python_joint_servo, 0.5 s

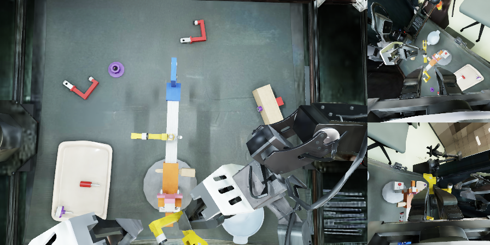R joints -3 -10 12 56 53 -131, -128 -27 336, -65 60 -47, 2 63 77, 9. L joints -24 -6 -17 14 74 28, -122 52 393, -4 -63 -77, -63 61 -47, 28. Camera -3 -2 699, 7 -5 -100, 0 -100 5
right.servo_j([-0.048, -0.178, 0.206, 0.978, 0.926, -2.287])
right.gripper.move(0.009)
left.servo_j([-0.419, -0.101, -0.302, 0.238, 1.299, 0.481])
left.gripper.move(0.028)

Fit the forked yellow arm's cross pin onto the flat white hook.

right.gripper.move(0.000)
left.servo_j([-0.403, -0.038, -0.306, 0.262, 1.254, 0.477])
